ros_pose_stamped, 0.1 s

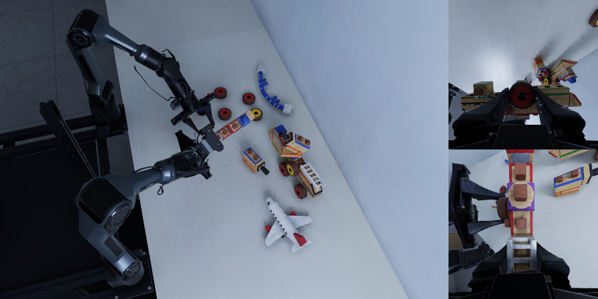R 266 -16 159, 21 63 -75, 36 -76 -54, 31. L 312 72 162, 36 -60 -71, 93 31 21, 50. Camera 180 -662 1129, 15 54 -83, 97 -26 0
right_pose: {position: {x: 0.2662, y: -0.0156, z: 0.1593}, orientation: {x: -0.924, y: -0.140, z: -0.164, w: 0.317}}
right_gripper: {position: 0.0313}
left_pose: {position: {x: 0.3115, y: 0.0723, z: 0.1621}, orientation: {x: 0.574, y: 0.725, z: -0.134, w: 0.356}}
left_gripper: {position: 0.0504}

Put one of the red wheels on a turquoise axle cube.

right_pose: {position: {x: 0.2666, y: -0.0160, z: 0.1592}, orientation: {x: -0.924, y: -0.139, z: -0.164, w: 0.317}}
right_gripper: {position: 0.0183}
left_pose: {position: {x: 0.3112, y: 0.0713, z: 0.1613}, orientation: {x: 0.575, y: 0.725, z: -0.134, w: 0.355}}
left_gripper: {position: 0.0394}
